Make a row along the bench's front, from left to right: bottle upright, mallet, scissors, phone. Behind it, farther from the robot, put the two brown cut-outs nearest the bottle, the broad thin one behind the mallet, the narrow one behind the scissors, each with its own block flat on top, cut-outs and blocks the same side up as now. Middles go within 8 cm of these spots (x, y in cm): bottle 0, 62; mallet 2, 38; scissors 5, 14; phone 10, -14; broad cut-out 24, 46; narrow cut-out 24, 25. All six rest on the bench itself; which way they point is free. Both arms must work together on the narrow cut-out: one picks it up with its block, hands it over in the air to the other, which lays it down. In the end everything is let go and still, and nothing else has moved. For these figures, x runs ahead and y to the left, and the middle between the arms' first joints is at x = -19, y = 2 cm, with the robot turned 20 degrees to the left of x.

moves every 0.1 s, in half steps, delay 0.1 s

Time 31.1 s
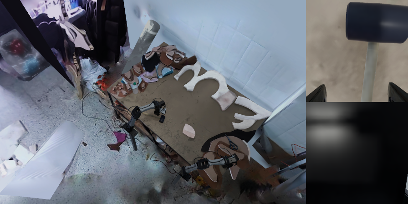C563 R694999373535592518545500411081 L508999520517599499474503403062

R427486548499494499490 L475442550500468470509
R428482549500494497490 L477446548498468472509
R430480551 L477450546500468473505
R428484549500496497490 L477450546501470472509
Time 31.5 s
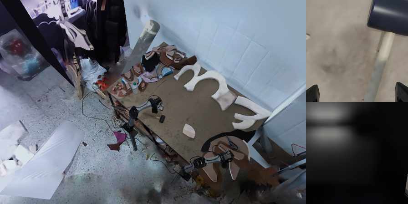C563 R682999381533593519550500413081 L503999528526597501491504401073

R427486548500496497490 L475448544501470472508
R428488546499496499490 L477446546503470470505
R426492543499498499490 L477446546504468472507
R426492543500498500490 L475448544506468471507
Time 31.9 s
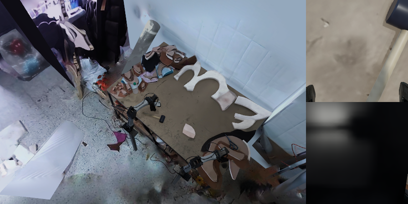C563 R670999390532593520554500416081 L497999536534594505507503400083

R423494540499498501490 L474448543507468472500
R422496539499498501490 L474448543508468473505
R419500536497498503490 L474446543510468472505
R416502533497498503490 L474448543510468472500
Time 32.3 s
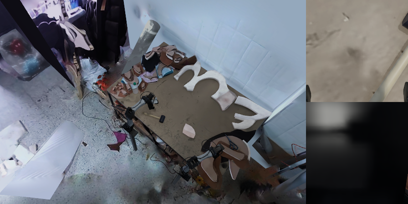C563 R657999398530593522558500418081 L491999542540591512523503403091

R415504529496500504490 L470448541511468474500
R411508524494500505490 L471448543514468474500
R411510521494500505490 L473448541514468474500
R410514514493500507490 L470448541517468474505
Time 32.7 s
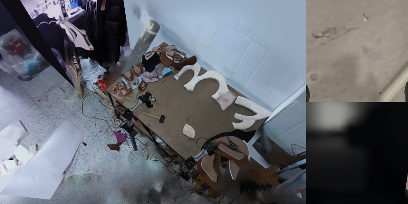C563 R644999405528593523561501421081 L485999547544588521539502408092

R409516510493502507490 L468448542518468475505
R409516507491502505490 L467448541518468475500
R409518504491502505490 L467446541519468477500
R409520501490502507490 L465448542521466478500
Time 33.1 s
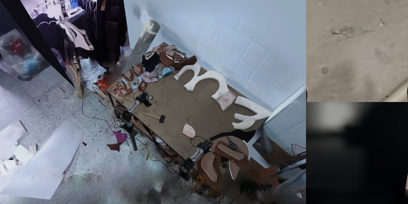C563 R630999410525594523565501424081 L479999552546583531553502415097

R412524499490504507490 L465448542521466478500
R414526495487504506490 L461448543524464478500
R413530490487504506490 L457448545525464480500
R414530489487504506490 L457446545526464481500
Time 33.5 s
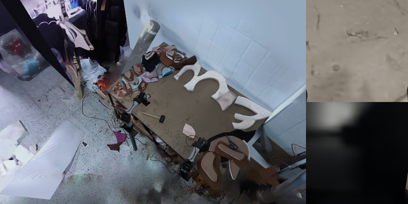C563 R615999414521595522567502426081 L474999556546579541566501425097

R416534485487504506490 L455444546526464481500
R417536483486504505490 L454446547526462481500
R420538481484502506490 L451446547528462483500
R420542478484502506490 L448446547528462483500
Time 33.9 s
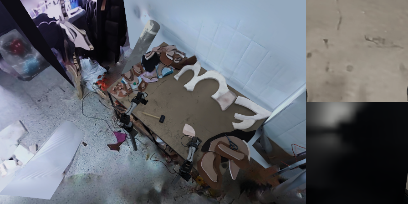C563 R600999416516597519570503429081 L467999560543573553577501436097

R425546477483502505490 L444444548528462483500
R430550474483502505490 L445444547528462483500
R437558476483502505490 L435444551529460484500
R442568477483502505490 L427444553532456484500
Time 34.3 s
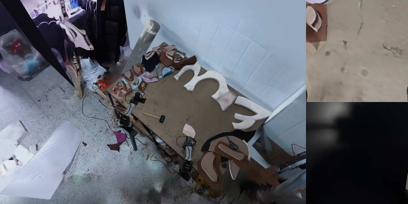C563 R587999415511598516573503431081 L459999565537568563587500450097

R457562480484504504490 L437444547529464487500
R473560482489504502490 L433446545530466489500
R488554484492506500490 L437446544530470491500
R494552484492504500490 L433450542530470491500
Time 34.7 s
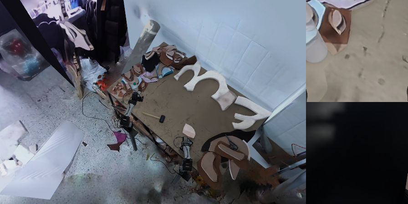C563 R580999414508599512573502432081 L449999571528563573594499465097

R494550484490502498490 L442448537529474493500
R496538484490500498490 L460448528524480494500
R498536483490500498490 L466448525524484494500
R499536482490502498490 L469450523523486495500
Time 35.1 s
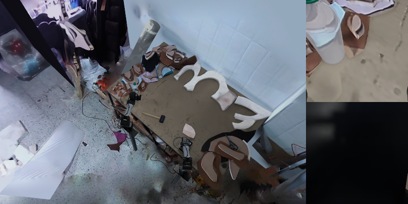C563 R579999415508599512572503431081 L442999575520559578597499476097

R501538477490502498490 L466454523521486497500
R500538476490500498490 L469456520521486497500
R501536477490500498490 L472458520520486498500
R500534479490500498490 L471460518520486498500
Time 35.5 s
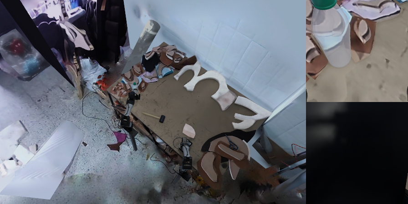C563 R579999415508599513572503431081 L439999577518557580598498479097

R501534477489500497490 L471458518520488498500
R501532477487500498490 L472460517519488497500
R500528476487500498490 L479462516517490498500
R501524475487500498490 L485462513517492498500
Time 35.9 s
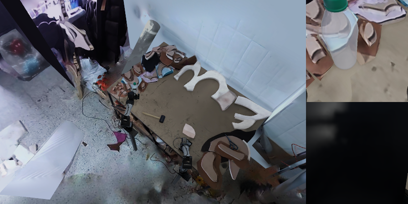C563 R579999415508599513572503431081 L436999578515555582599498483097

R501522475489500497490 L488464511516494499500
R500520473489500497490 L488466511516494499500
R501520472487500498490 L488466511514494498500
R501520472487500498490 L488466511514494498500
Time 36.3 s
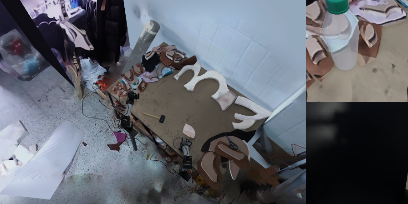C563 R579999416508599513572503431081 L436999578515554583599498483097

R501520472487500498490 L488466511513494499500
R501520472487500498490 L490466509513494499500
R501520472487500498490 L490466509513494499500
R501520472487500498490 L490466509514494498500
R503516476489500497490 L490466509513494499500
R502510482492500497490 L490466509513494499500
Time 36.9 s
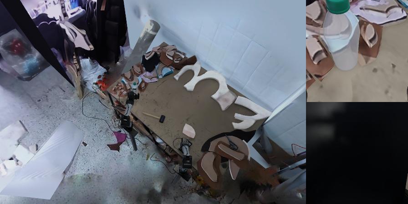C563 R579999415508599512572503431081 L436999578515554583599498483097

R502510482493500498490 L490466509514494501500
R504510483493500498490 L490466509514494501500
R502510485493500498490 L490466509513494499500
R501508483492500500490 L490466509513494499500
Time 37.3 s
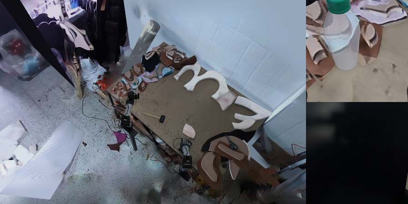C563 R579999415508599512572502431081 L436999578514554583599498484097

R502508482492502500490 L490466509514494498500
R502508482492502500490 L490466509514494498500
R501508483492500500490 L491466511514494498500
R501508483492500500490 L490466509513496499500
R502508482492500500490 L490466509514496501500
R501508483492500500490 L490466509514496501500
R502508482492500500490 L492466510513496499500
R502508482492500500490 L492466510514496498500
R501508483492500500518 L492466510514496498500
R501508483492500500518 L492466510514496501500
R501508483492500500514 L491466511514496501500
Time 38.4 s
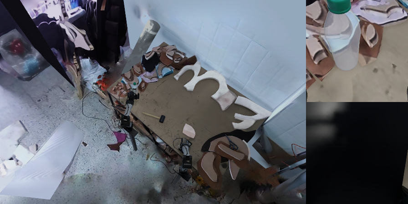C563 R579999415508599512572502431090 L435999578514554583599498484097

R502508482492500500500 L492464510514496501500
R502508482492500500500 L492466510513496499500
R501508483493500498500 L492466510513494499500
R503478492493500498500 L489478521518494499500
R503450500493500498500 L489492532523494498500
R504438507493500498500 L487496536523494498500
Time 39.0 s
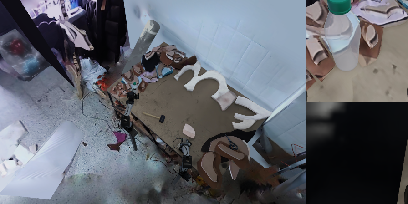C563 R579999414508599511572501431098 L435999579514554583599498484097

R511422515497502497500 L487498542524494497500
R515418508 L488486546530494497500
R521410505496502496500 L488482549533494497500
R516432499 L490474539528494498500
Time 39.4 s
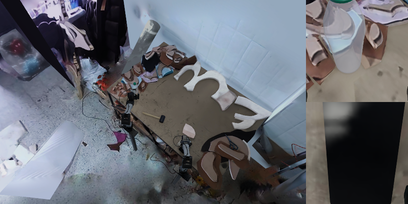C563 R579999420509599512572502431098 L435999582513552585599498485097

R537444496497502494491 L488474543530494497500
R554450497499504490491 L488476546533494497500
R573442509503504489494 L486490550533492497500
R555452510503502489500 L488484541527494497500
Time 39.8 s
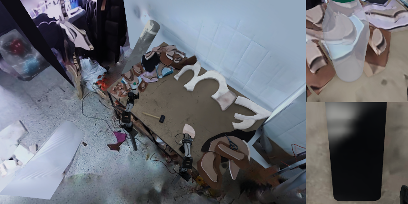C563 R585999422511599512570501429089 L434999587513547588599498486097

R559462511505500487491 L490474542528494498500
R565472509503500486491 L488462546531494499500
R581470515506502486493 L489472550530492497500
R569474516505502487500 L487476539526494498500
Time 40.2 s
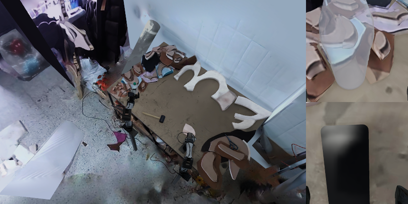C563 R594999424516597516568501427080 L434999592513542590599499486097

R568476519506500486489 L487474539526494498500
R573474523508500485490 L485470540527492497500
R586470530512502484495 L488474546527494497500
R572472526511502485500 L488472538523494498500
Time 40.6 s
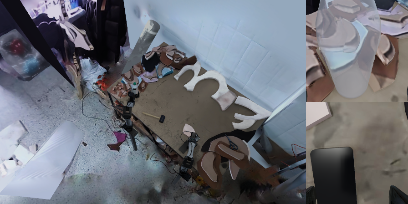C563 R604999426522596518566499425069 L434999596513539591599499487097

R572476526512504486491 L488462541524494497500
R577476525512504486491 L491454543526494498500
R591474528516508485494 L492454551526494498500
R574476525513506488500 L491450546524494497500
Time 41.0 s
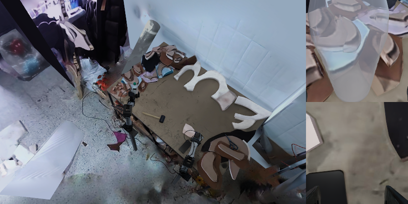C563 R615999428527594521562500422060 L434999599512538592599499487097

R572476526516506488491 L492446548526494498500
R579478528516508488491 L491444549526494498500
R594478528519510488494 L492450553524494497500
R577480525516508491500 L491450543523494498500
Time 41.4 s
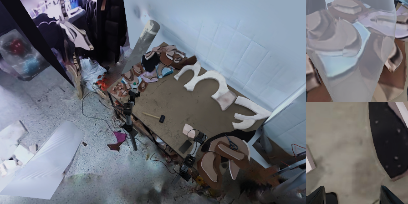C563 R627999430533591525558501418051 L435999603512536593599499487097

R574482525519508491491 L491450543523494498500
R578480526520510492491 L491450543523494498500
R594482528523514493495 L492452551523494498500
R577482525520510492500 L491452543523494498500
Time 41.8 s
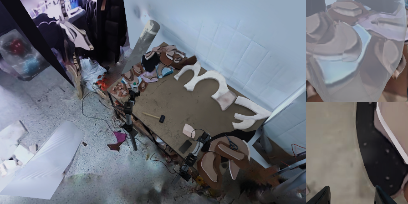C563 R638999431537589527551505414042 L435999607512534593599499487097

R575484523520512492492 L490450534520494498500
R578484523523512493492 L489446526520494498500
R594484526526518493495 L489444524520494498500
R577486522523514495500 L489444524520494498500
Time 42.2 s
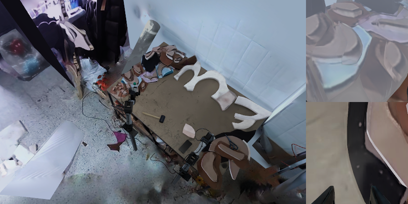C563 R650999433541586530545509411034 L435999609512534593599499487097

R578486521523516495492 L488446522520494498500
R582486522526518496492 L488446522520494498500
R597486523529522496495 L488446522518494499500
R577488516524518497500 L488448522517494498500
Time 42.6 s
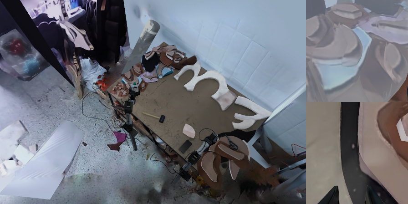C563 R661999434545583533537516408026 L435999609512533594599499487097

R579490515524518497492 L488450522517494498500
R583488517526518496493 L489450521517494498500
R598488519529522496500 L489450521517494498500
R580490514526518496500 L489450521517494498500
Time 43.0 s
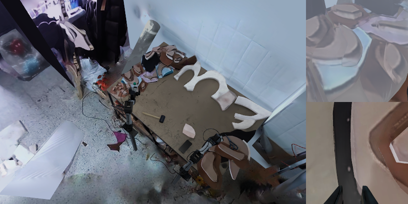C563 R673999434548581534527524407019 L435999609512533594599499487097

R580490511524520497492 L489450521517494498500
R583490514526520496492 L488450522517494498500
R600488517529522496500 L489454518516494499500
R579490512524518497500 L492466512513496499500
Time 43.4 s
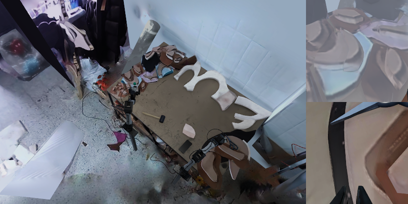C563 R685999434552577536517532407011 L435999610512530595599499488097

R577492508524518497500 L494478505507498499500
R572490510523518495500 L494480505507498499500
R577488514523518495500 L494482505507498499500
R572492510521516497500 L497482506507498499500
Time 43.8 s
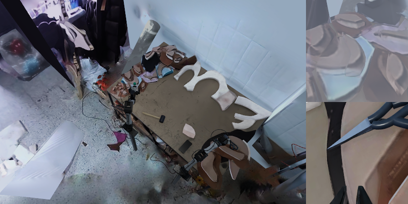C563 R695999435556575537507540409011 L434999611511528595599499489097

R555492507517512498500 L497482506506498500500
R544492503514510498495 L496484504
R538492506513508496495 L496484504
R535492506513508496493 L496484504
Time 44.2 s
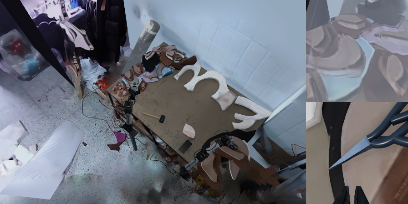C563 R703999435558572537501545411005 L434999611511527596599499489097

R534496504511506498500 L496486504
R534494504510506496500 L497484506
R535492503510506496500 L498486504
R532492503510506496500 L498486504
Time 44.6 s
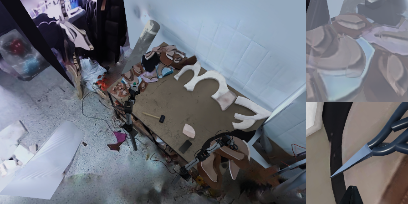C563 R706999435559571537498548412000 L434999611511527596599499489097

R530494503509506498500 L497486503
R523496501507504499500 L498486504
R517496501 L498486504
R511498501 L498486504
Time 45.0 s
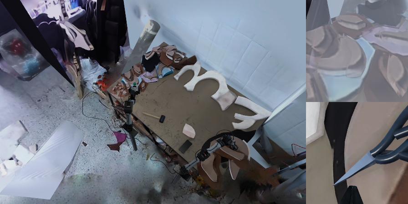C563 R709999436561570538496550414000 L434999611510527596599499489097

R510498499 L498486504
R511498501 L498486504
R511498501 L497488503
R511498501 L499488501
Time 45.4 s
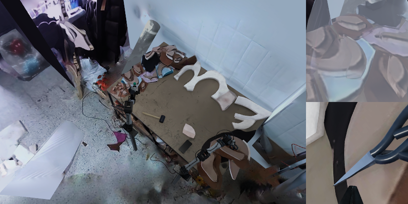C563 R709999436561570538496550414000 L434999611510527596599499490097

R511498501 L499492501
R511498501 L499492501
R510500499 L499492501
R510500499 L499492501
R510500499 L499492501
R510500499 L500492500
R510500499 L500494500
R508500500 L500494500
R510498502 L500496500
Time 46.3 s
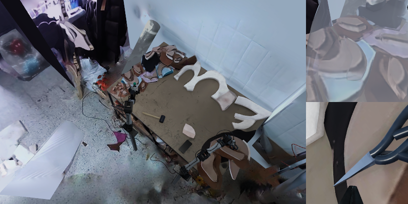C563 R709999436561570538495551414000 L434999612510526596599499490097

R506496503 L500496500
R504492504 L500496500
R503492503 L500496500
R503492503 L500496500
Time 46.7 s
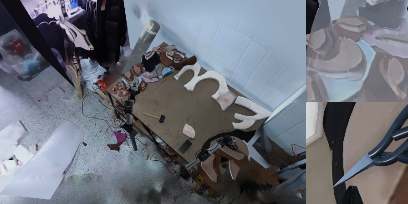C563 R710999435560570538495551414000 L434999612510526596599499490097

R503492503
R503492503
R503492503
R503492503
R503492503 L499498499501500499493
R503494503 L500496500501500499493
R503494503 L500498500501500499486
R503494503 L501500499500500500486
R503494503 L501500499500500500486
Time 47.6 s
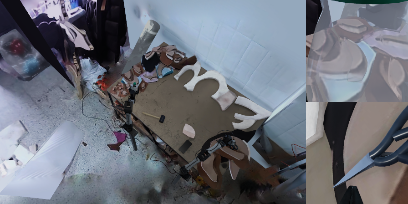C563 R710999436561570538495551414000 L434999612510525596599499490083

R501496501 L500500497500500500486
L501500499500500500486
L501500499500500500486
L501500499499500499486
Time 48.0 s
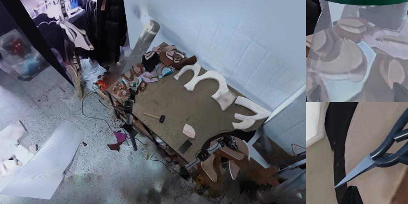C563 R710999436561569538496551414000 L434999612510525596600499490068

L501500499500500500486
L501500499500502500493
L501500499500500500493
R505506506507506502500 L500494497499500499493
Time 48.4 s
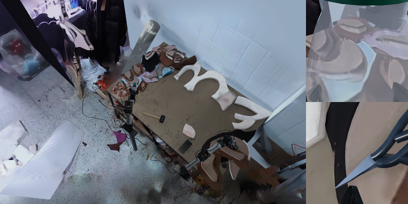C563 R710999436561569539496552414000 L434999612510525596600499490068

R508512512515512505500 L502486496
R515520519524520511500 L502478496
R519532524530526516500 L502470496
R523536528535530517500 L500464497
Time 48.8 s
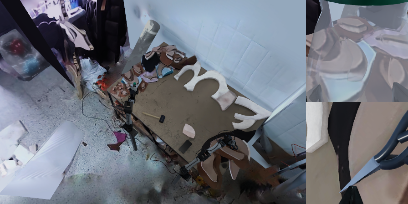C563 R712999437562567540489558419000 L434999612510526596600499490068

R523532528537530517500 L501458499
R524524529539532516500 L501454499
R525516531540532515500 L501452499
R524516532540532515500 L501454499
